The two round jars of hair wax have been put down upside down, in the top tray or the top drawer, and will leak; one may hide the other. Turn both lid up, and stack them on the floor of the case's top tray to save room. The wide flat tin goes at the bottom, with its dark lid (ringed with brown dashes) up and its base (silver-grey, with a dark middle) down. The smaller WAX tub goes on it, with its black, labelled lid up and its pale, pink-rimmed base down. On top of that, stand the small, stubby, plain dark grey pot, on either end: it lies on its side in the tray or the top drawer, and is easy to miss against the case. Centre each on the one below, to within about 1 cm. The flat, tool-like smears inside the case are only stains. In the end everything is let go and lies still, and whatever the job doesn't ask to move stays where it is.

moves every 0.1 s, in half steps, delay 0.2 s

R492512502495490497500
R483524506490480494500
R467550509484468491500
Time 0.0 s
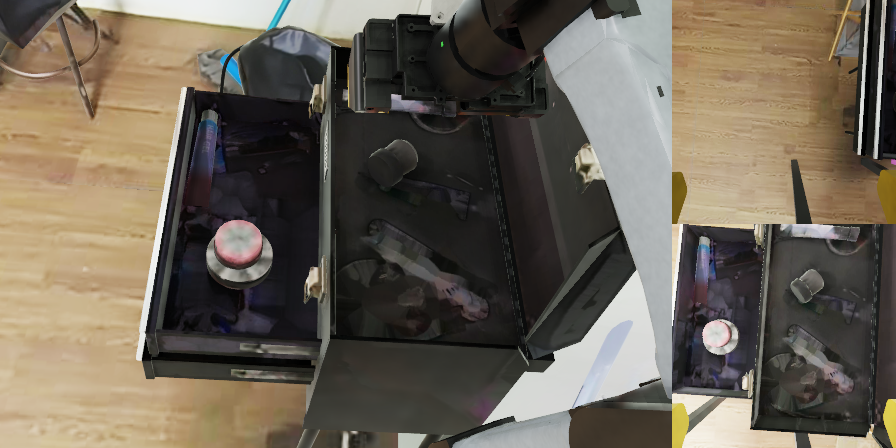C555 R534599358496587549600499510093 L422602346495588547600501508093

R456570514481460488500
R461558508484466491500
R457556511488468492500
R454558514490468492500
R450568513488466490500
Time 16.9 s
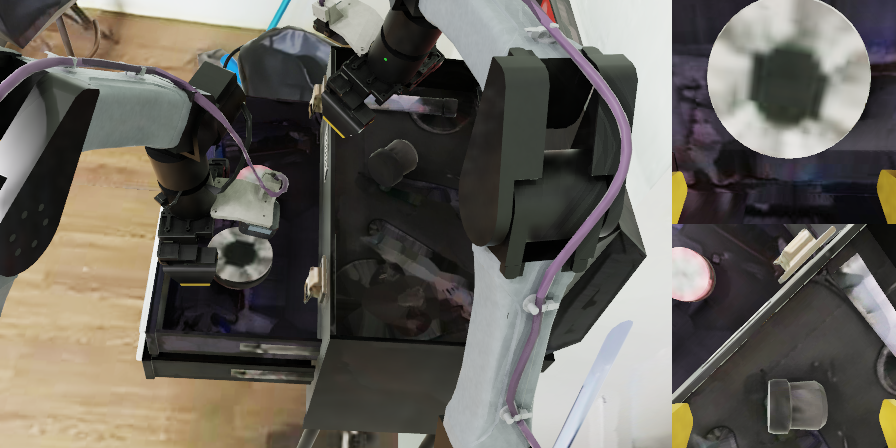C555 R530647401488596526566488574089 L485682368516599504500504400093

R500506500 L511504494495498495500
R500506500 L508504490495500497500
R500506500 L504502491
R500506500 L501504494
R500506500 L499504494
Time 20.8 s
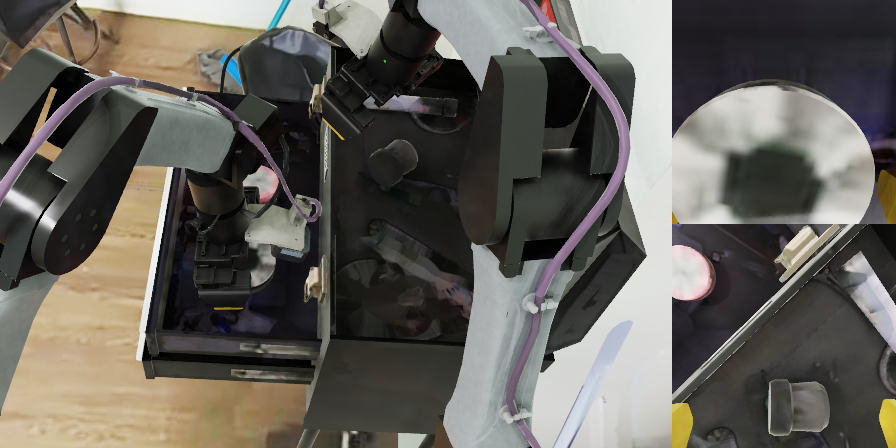C555 R530648401488596526566488574089 L495690365517598497501497400093

L504500509
hold
hold
hold
hold
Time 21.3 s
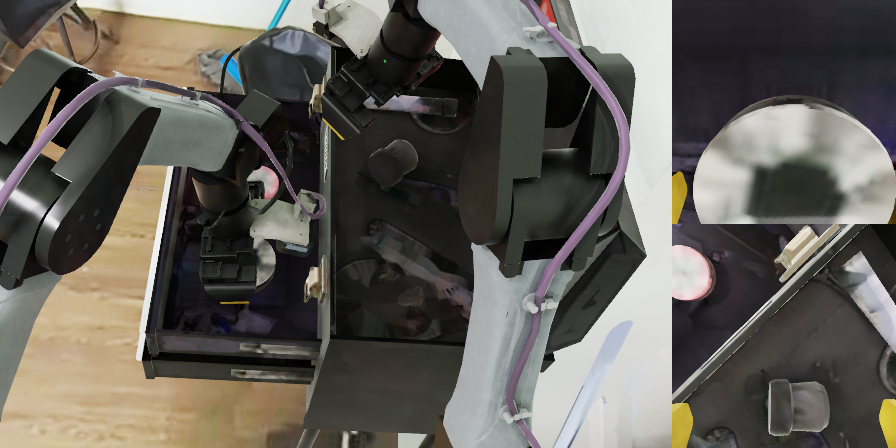C555 R530648401488596526566488574089 L496690367519598500501500400093

hold
R499494496493508508500 L498500500500500500475
R496490493489514515500 L498500500500500500475
R495484487483524524500 L498500500500500500486
R493482479477532534500 L498500500500500500489
R494478473472536539500 L498500500500500500489
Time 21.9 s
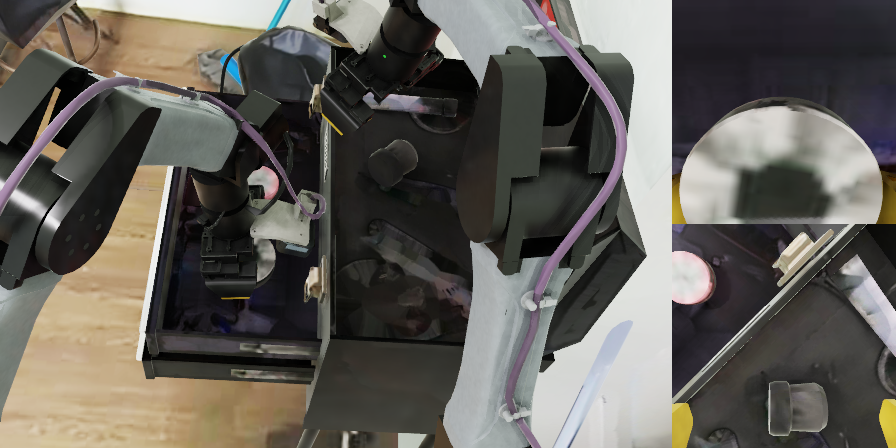C555 R529646402487596525568490573089 L496690367519598500501500400080

R489474470470538541500 L498500500500500500489
R484468463469538544500 L498494498
R479466460467540544500 L498488498
R479460458467540544500 L498466500
R480452457467540544500 L498444500
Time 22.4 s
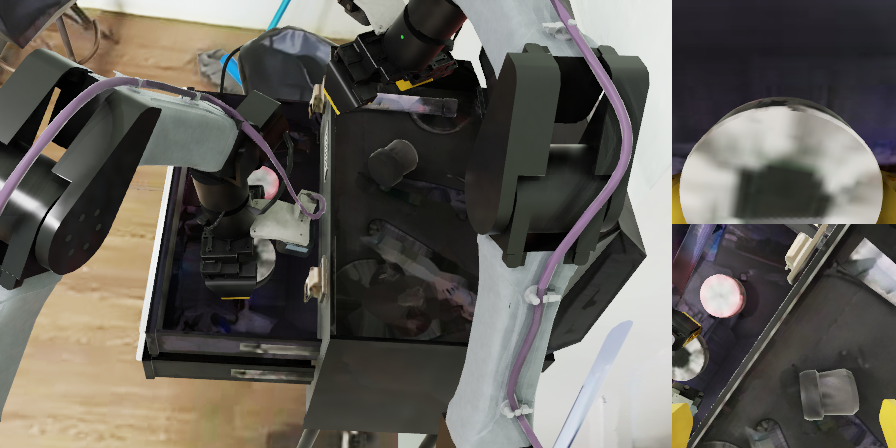C555 R529641399473595517581513558089 L496690367519598500501500400080

R480446455467540544500 L500418502499498494490
R480438453467540544500 L500394500497494486490
R479428451469542544500 L504376499492488473490
R479416449471542543500 L510364500489484459490
R480402447473542545500 L511362504485480450490
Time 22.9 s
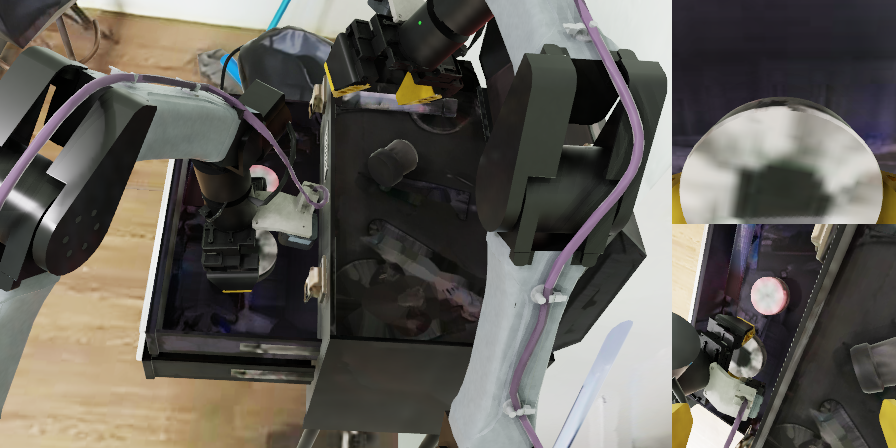C555 R528636394456589508586539533089 L497685367519598499501499400080

R480392445475542544500 L514368499482480447490
R482388445475540544500 L521368495480480445490
R481392443472540543500 L527364492479482443490
R481396443471540543500 L531356493481482441490
R481396443471540543500 L532348495481480439490
